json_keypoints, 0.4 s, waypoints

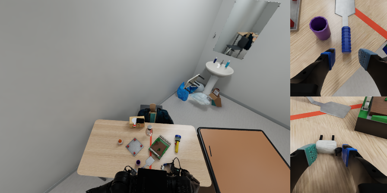R 180 -141 11, 31 85 -43, 94 -34 0, 41. L 116 104 58, 52 -51 -69, -71 -70 -2, 41. Camera -75 47 1195, 70 1 -72, 4 -100 2
{"right": {"points": [143.2, -243.2, 62.5, 151.4, -130.8, 11.1, 209.2, -151.7, 11.2]}, "left": {"points": [54.2, 164.7, 140.1, 94.9, 82.4, 57.2, 138.1, 125.1, 58.2]}}

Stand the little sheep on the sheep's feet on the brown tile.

{"right": {"points": [143.1, -242.8, 62.6, 170.7, -137.9, 10.2, 189.5, -144.8, 10.2]}, "left": {"points": [54.2, 164.8, 140.0, 94.5, 82.1, 57.0, 138.3, 125.4, 58.0]}}
